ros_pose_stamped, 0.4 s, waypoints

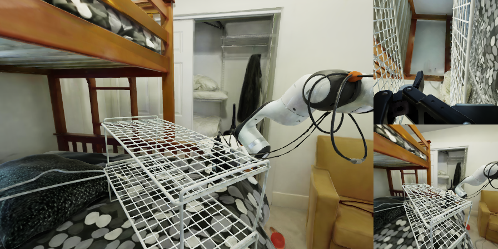R 605 136 237, -7 100 4, 2 4 -100, 87. Camera 69 523 562, 84 -49 -21, -50 -86 1
pose: {position: {x: 0.6052, y: 0.1365, z: 0.2374}, orientation: {x: -0.693, y: -0.031, z: 0.017, w: 0.720}}
gripper: {position: 0.0873}

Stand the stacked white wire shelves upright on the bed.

pose: {position: {x: 0.5996, y: 0.1271, z: 0.2463}, orientation: {x: -0.700, y: -0.038, z: 0.041, w: 0.712}}
gripper: {position: 0.0880}
